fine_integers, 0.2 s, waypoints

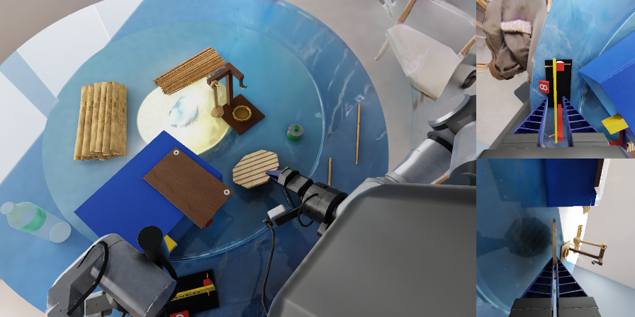R 323 -267 79, 84 0 -55, 55 0 84, 6. L 310 135 102, 4 15 -99, 82 -57 -5, 33. Camera 161 37 825, 31 -34 -89, -74 -67 0
32335,-26748,7887,16179,16227,8767,585,31036,13497,10165,-26869,-13914,-1560,3286

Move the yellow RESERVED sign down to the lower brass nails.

32205,-26849,7128,16236,16168,8722,1806,31023,13611,8911,-26786,-13979,-1449,0
